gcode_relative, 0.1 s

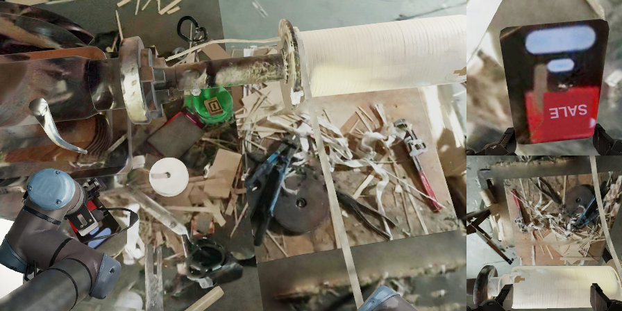R 372 -463 442, 50 -1 -87, 2 100 0, 88. L 458 335 7, 18 11 -98, -52 86 1, 86. Camera 123 -5 1153, 34 -4 -94, -11 -99 0

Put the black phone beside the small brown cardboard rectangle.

T2 G91 G1 X-0.3 Y-10.5 Z15.8 A-0.2 B-0.7 C0.5 S45.3
